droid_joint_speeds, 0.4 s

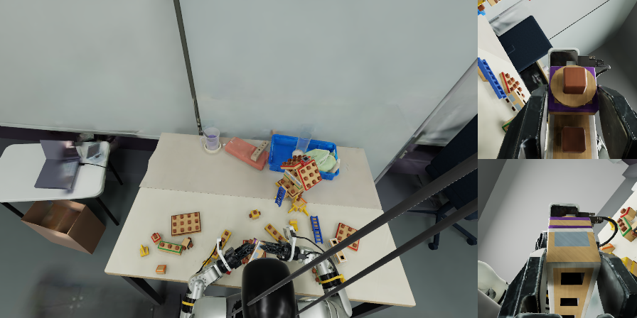R joints -13 -39 5 -13 92 56 42, 220 -22 181, 11 98 19, 56 10 -82, 31. L joints 7 19 3 -35 -91 47 -17, 221 14 186, 52 -82 25, -53 -8 84, 31. Camera -103 78 1016, 66 -1 -75, 2 -100 3

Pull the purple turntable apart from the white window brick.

[-0.12, -0.06, 0.03, 0.07, 0.00, 0.08, 0.03, 1.00, -0.09, 0.14, 0.03, 0.04, -0.15, 0.06, 0.06, 1.00]
